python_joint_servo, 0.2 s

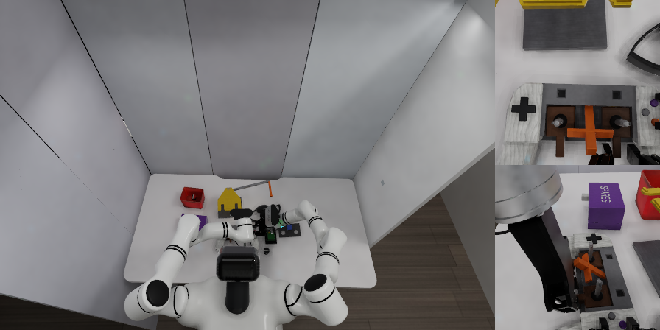R joints 46 100 -123 -32 -67 -62 78, 377 -76 62, 4 68 -73, 100 -6 0, 25. L joints -79 -118 145 60 124 73 -263, 328 -23 55, 20 0 -98, 3 -100 0, 22. Camera -121 -16 1337, 57 -2 -82, -1 -100 1
right.servo_j([0.806, 1.737, -2.147, -0.555, -1.169, -1.087, 1.367])
right.gripper.move(0.025)
left.servo_j([-1.375, -2.060, 2.532, 1.047, 2.170, 1.272, -4.584])
left.gripper.move(0.022)

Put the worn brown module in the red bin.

right.servo_j([0.804, 1.735, -2.153, -0.561, -1.175, -1.083, 1.374])
left.servo_j([-1.372, -2.077, 2.539, 1.013, 2.175, 1.250, -4.569])
